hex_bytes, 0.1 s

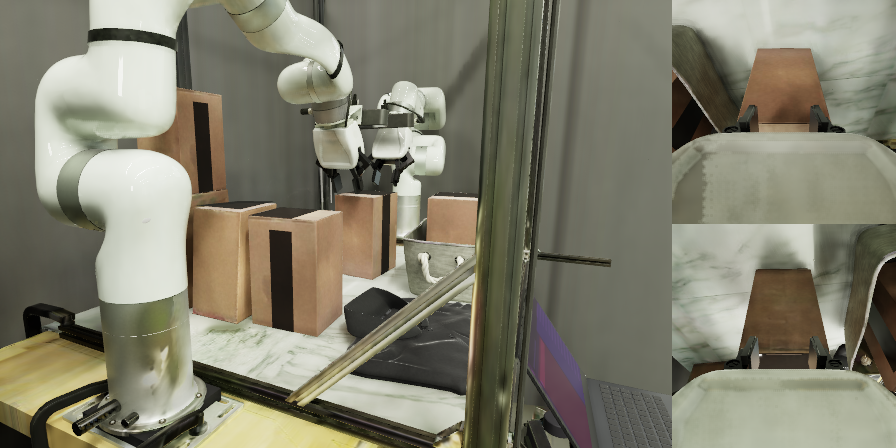R 138 98 1159, -23 90 -38, 84 -1 -54, 50. L 29 98 991, 21 93 32, -84 0 55, 51. Camera 330, 0 19 98, 100 0 0

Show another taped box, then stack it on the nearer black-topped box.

8178008448008008006FA8177FD84280080080070F
